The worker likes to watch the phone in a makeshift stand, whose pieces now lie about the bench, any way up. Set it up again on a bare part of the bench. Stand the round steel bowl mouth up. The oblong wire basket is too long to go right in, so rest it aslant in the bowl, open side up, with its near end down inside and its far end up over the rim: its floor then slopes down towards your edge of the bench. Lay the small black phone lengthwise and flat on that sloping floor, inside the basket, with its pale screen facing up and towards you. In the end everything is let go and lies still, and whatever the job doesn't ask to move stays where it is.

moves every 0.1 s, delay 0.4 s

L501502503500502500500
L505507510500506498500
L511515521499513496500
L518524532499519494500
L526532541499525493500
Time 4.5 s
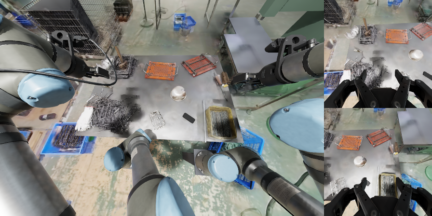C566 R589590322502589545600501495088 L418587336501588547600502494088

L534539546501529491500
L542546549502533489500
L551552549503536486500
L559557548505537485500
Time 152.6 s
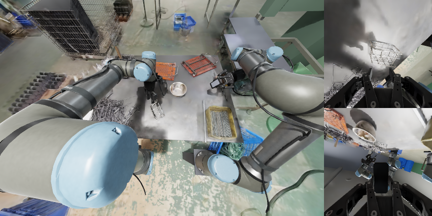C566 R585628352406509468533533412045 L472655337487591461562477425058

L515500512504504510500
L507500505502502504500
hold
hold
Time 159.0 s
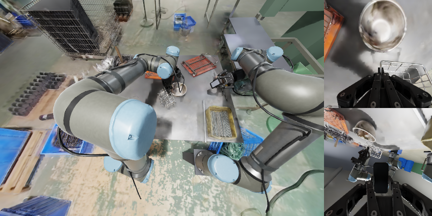C566 R585628352406509468533533412045 L504658366495599488547492412004

L523446516513510487497
L510475507506504494497
L502494502
hold
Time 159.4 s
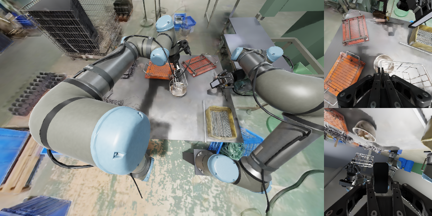C566 R585628352406509468533533412045 L527623384537592513524503403004

hold
hold
hold
L501502501500501499497
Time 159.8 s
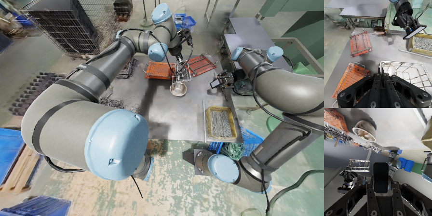C566 R585628352406509468533533412045 L531614387545587518519510402004

L503508505502502498497
L507516510505504495497
L509526513508506493497
L510530513510508491497
L510533511512509491497
L509532508513509491497
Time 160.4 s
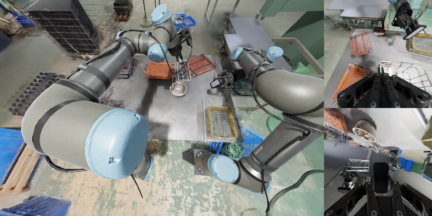C566 R585628352406509468533533412045 L532615388547586519518511402004

L507531504513509491497
L505527500512508492497
L504523497511507493497
L503517496509506495497
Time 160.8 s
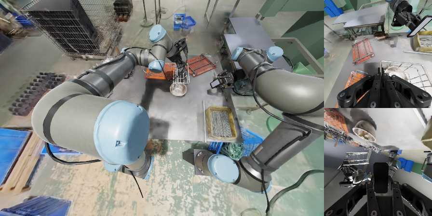C566 R585628352406509468533533412045 L535625392558577525510523403004

L501511497505504496497
L500506499502502498497
L500503500
L500502500
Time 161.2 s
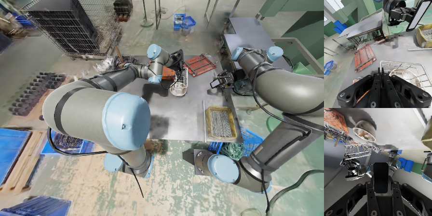C566 R585628352406509468533533412045 L537633392568567530504537407004

L500502500
L500502500
hold
L500502500
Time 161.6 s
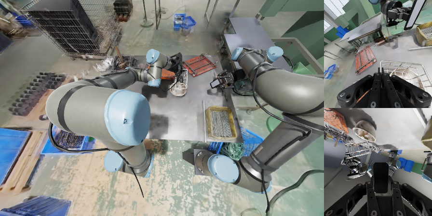C566 R585628352406509468533533412045 L537635392571564531503541409004

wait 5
L500506500
L500512500
L500516500
L500516500500500499497
L500516501
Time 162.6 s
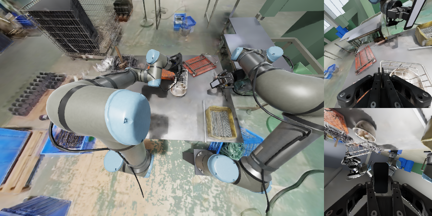C566 R585628352406509468533533412045 L537636392570564530503540409004

L500517501
L500514501499500499497
L499514500
L499514500
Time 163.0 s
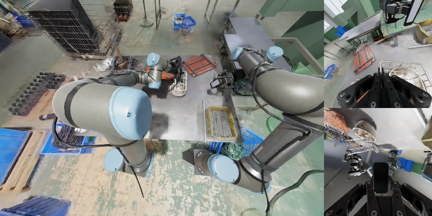C566 R585628352406509468533533412045 L537641392571564530503540409004

L500516500
L500516500
L500512500
L500509500
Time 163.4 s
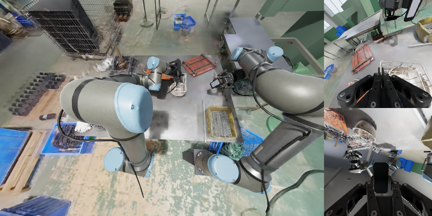C566 R585628352406509468533533412045 L537647392571563530503540408004

L500506500
L500507500
L500506500
L500504500500500500523
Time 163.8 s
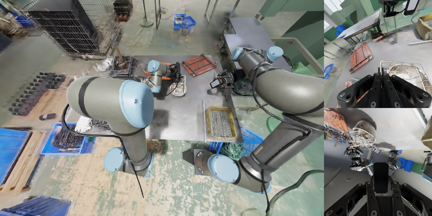C566 R585628352406509468533533412045 L537652392571563530503540408004

L500501500500500500523
L500500500500500500523
L500500500500500500511
hold
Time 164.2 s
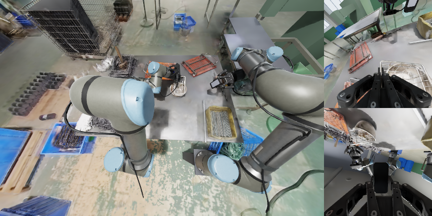C566 R585628352406509468533533412045 L537654392571563530503540408004

hold
hold
hold
hold
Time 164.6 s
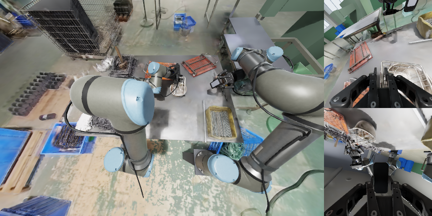C566 R585628352406509468533533412045 L537654392571563530503540408027

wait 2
L496496498
L492492497
L488488495
L488487495
L492491496
L492491497501500499508
L491491497501500499507
L488487496501500500507
L488487495
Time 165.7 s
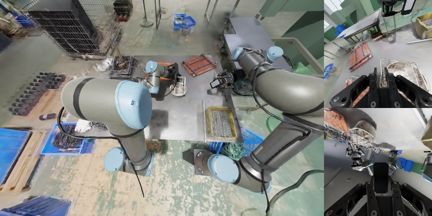C566 R585628352406509468533533412045 L533651390571564530503539408027

L491490496
L495495498
hold
hold
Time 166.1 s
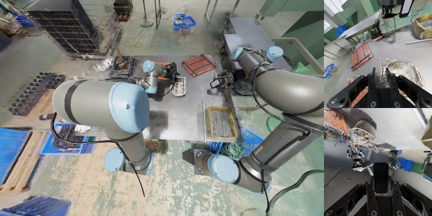C566 R585628352406509468533533412045 L530648389572563530503540408034

hold
L504497498
L515494493500498498500
L530488484501497497500
L544481474502495495500
L553474464502495493500
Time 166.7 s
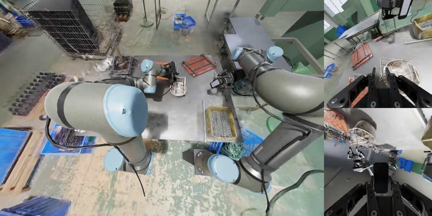C566 R585628352406509468533533412045 L528647388571563530503540409034

L559468455502494490500
L561463448501494488500
L559460443501494486500
L553459441500495484500
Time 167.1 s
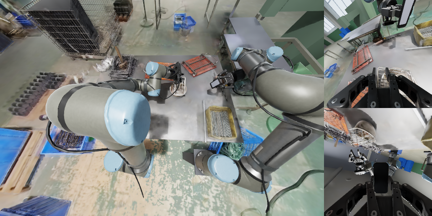C566 R585628352406509468533533412045 L539642382573559534509541409034

L545461441499496483500
L537465446498497485500
L527472456498498488500
L516482472499499492500
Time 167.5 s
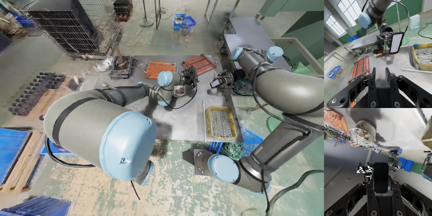C566 R585628352406509468533533412045 L561628364578547541522541411034

L506492488499500496500
L502498497
hold
hold
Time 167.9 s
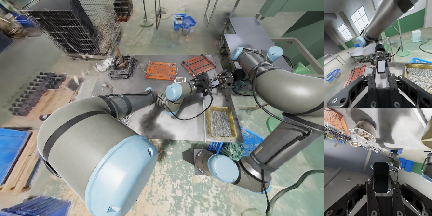C566 R585628352406509468533533412045 L574617346584533543532535412034

hold
L505501503500500500513
L510503506500500500513
L513506508500500500525
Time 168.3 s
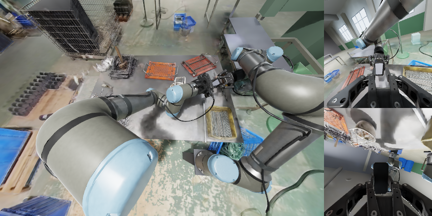C566 R585628352406509468533533412045 L575615344585532543533533411034

L513507507500500500514
L514506507500500500519
L514506507500500500508
L515506507500500500507
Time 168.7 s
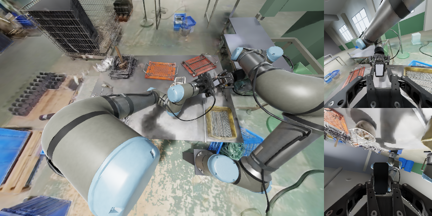C566 R585628352406509468533533412045 L577616345585531543533533412046

L513507507
L509504504
L508504504
L509504504
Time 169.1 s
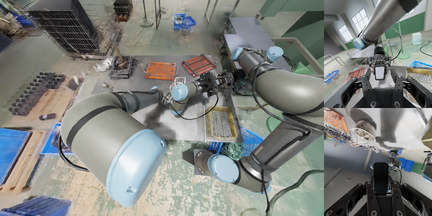C566 R585628352406509468533533412045 L582618348585531543533534412066

L508504504
L505504503
L503503502
L503503501500500500460
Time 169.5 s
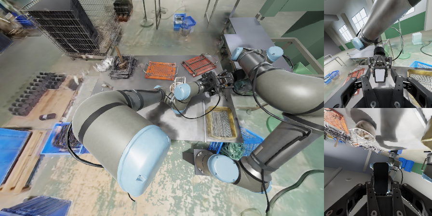C566 R585628352406509468533533412045 L585619350585531543533534412066

L501502500500500500460
L501501500500500500460
L500501500499500500460
L500501500499500500460
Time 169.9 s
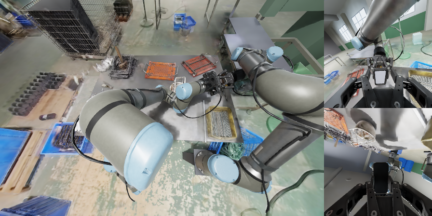C566 R585628352406509468533533412045 L587620351585531543533534412066

L500502500499500500460
L500502500500500500460
hold
hold
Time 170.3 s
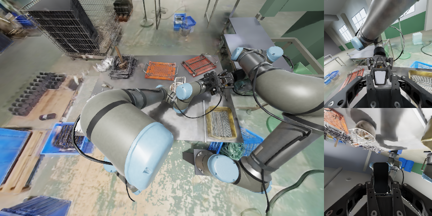C566 R585628352406509468533533412045 L588620351585531543533534412046

hold
hold
R500500501500500500522
R500500501500500500522
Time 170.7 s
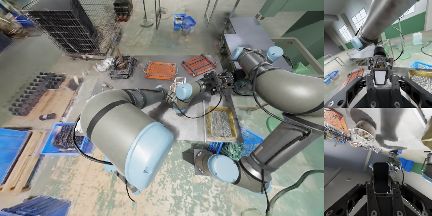C566 R585628352406509468533533412045 L588620351585531543533534412046

R500500500500500500522
R500500500500500500515
hold
hold
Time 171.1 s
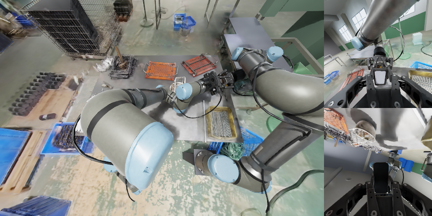C566 R585628352406509468533533412049 L587620351585531543533534412046

hold
hold
hold
hold
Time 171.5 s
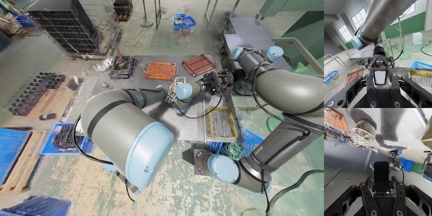C566 R585628352406509469533533412067 L587620351585531543533534412046

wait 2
R504496499 L496495497
R508491499 L493492495
R511488499 L490488493
R511488499 L490488493
R511489499 L489487492
R511489499 L490488493
R507494499 L493492496
R503499500 L497496499
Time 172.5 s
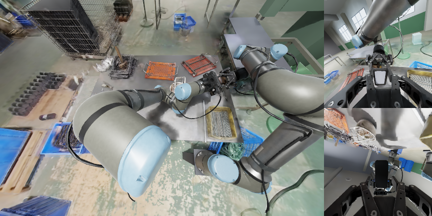C566 R588624352406509468533533412067 L585618349585531543533533412046

hold
hold
hold
hold
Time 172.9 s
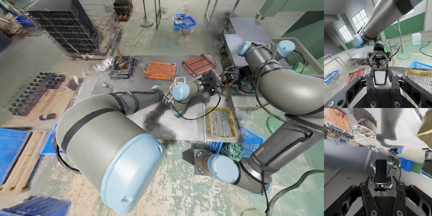C566 R591620352406509469533534412067 L582615347585531543533533412046

hold
L499502502498498500490
L496508507495494501490
L490516514489488502490
L484525519484482503490
L477532522480475503490
L469538523479470503490
L461539522480466503490
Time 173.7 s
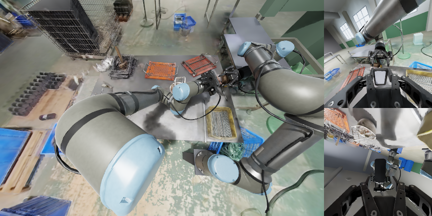C566 R591621352406509468533533412067 L581616348582533546537530412046

L454539520481464503490
L449536516484462504490
L446532512487462504490
L445525507492464504490
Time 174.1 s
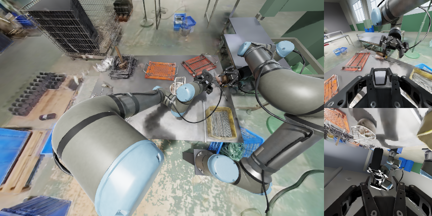C566 R591621352406509468533533412067 L572628356564549559563511423046

L447518504495467503490
L452511501498471504490
L460506499500476503490
L470502498502482503490
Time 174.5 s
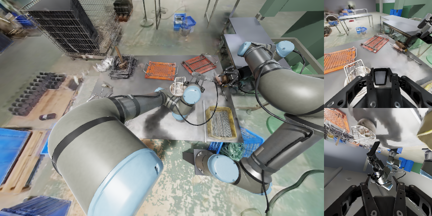C566 R591621352406509469533533412067 L553641362530564571591503459046

L482500499502489501490
L492500499501495501490
hold
hold
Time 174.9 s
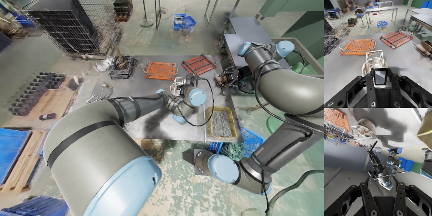C566 R591621352406509469533533412067 L536645362501566575600507493046

hold
hold
L500502505
L500503511
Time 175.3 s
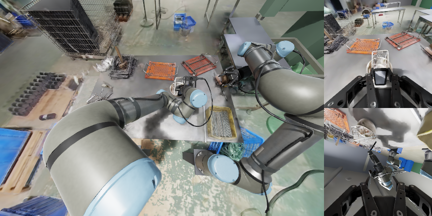C566 R591621352406509469533533412067 L533644362495565576600508501046

L501504517499500500490
L501504517
L500504517
L499504516499500501490
L499508514
L499513511
L499516508
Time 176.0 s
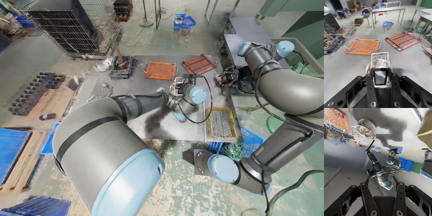C566 R591621352406509469533533412067 L533645367495566575600507501046

L499516508
L499516508
L499516508
L499513507
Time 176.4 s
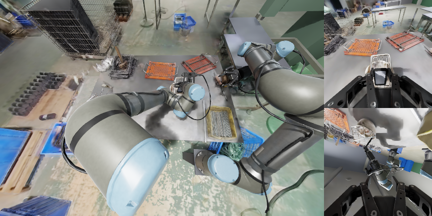C566 R591621352406509469533533412067 L532648372494566575600508501046

L499513507
L499514508
L499516508
L499515508
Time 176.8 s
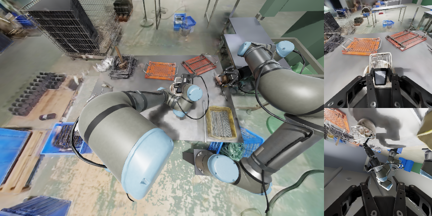C566 R591621352406509469533533412067 L532654374494566575600508501046

L499511507
L499508506
L499506505
L499507505
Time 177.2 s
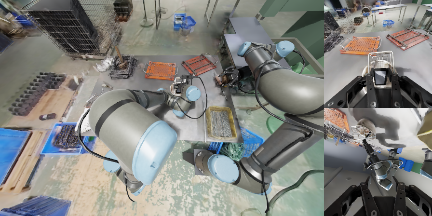C566 R591621352406509469533533412067 L532658377494566575600508501046

L500505504500500500514
L500503502500500500507
L500501501500500500507
hold
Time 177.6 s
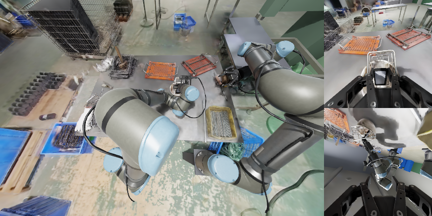C566 R591621352406509469533533412067 L531661379494566575600508501046

hold
hold
hold
hold
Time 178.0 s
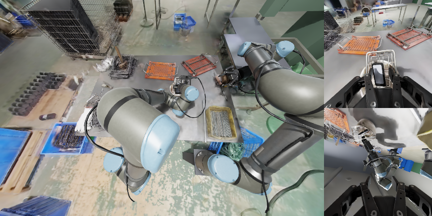C566 R591621352406509469533533412067 L531662379494566575600508501053

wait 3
L501495496
L501491492
L501487488
L501486487
L501486488
L501486488
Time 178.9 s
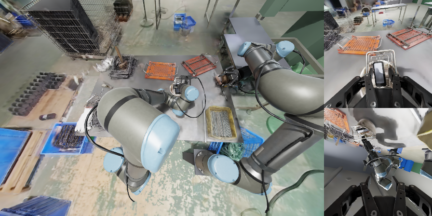C566 R591621352406509469533533412067 L531662379494566574600508501053

L501488489
L501492493
L500497497
hold
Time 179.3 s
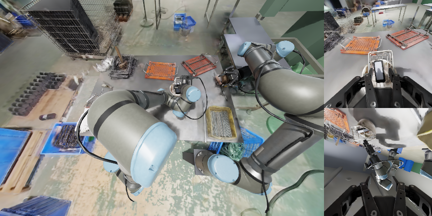C566 R591621352406509469533533412067 L532657375494567574600508501053

hold
L496484495
L485452483
L474425470
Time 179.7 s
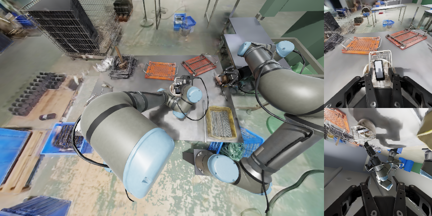C566 R591621352406509469533533412067 L532655373494566574600508501053

L473431470
L485464483
L495491495
hold
hold
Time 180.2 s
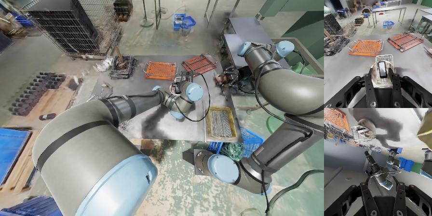C566 R591621352406509469533533412067 L526638366494566575600508501053

hold
hold
hold
hold
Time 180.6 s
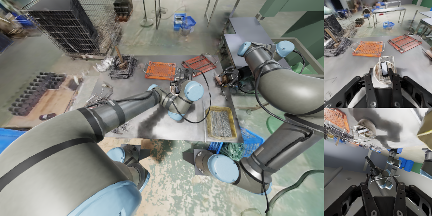C566 R591621352406509469533533412067 L524632363494566575600508501053

hold
hold
hold
hold
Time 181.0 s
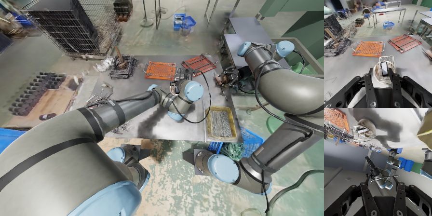C566 R591621352406509469533533412067 L524632363494566575600508501053

hold
hold
hold
hold
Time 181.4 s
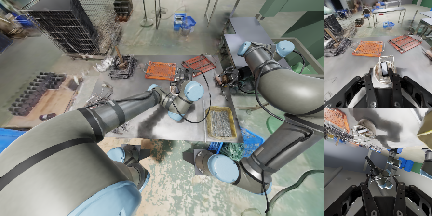C566 R591621352406509469533533412067 L524632363494566575600508501053

done
